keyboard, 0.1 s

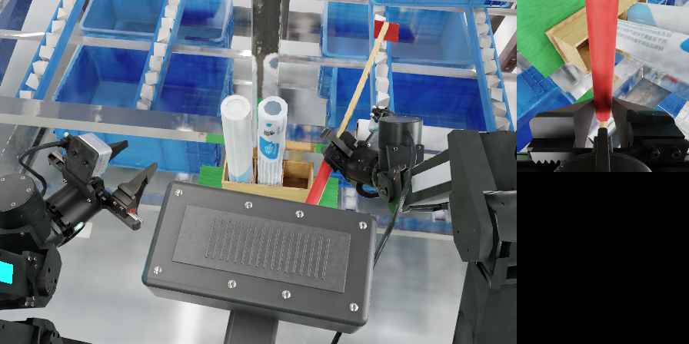R 127 813 406, -43 70 56, -68 -67 31, 20. L -180 678 333, 60 25 76, -79 1 61, 55. Camera 767, 0 91 42, 100 0 0

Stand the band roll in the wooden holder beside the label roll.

R> f1 x20
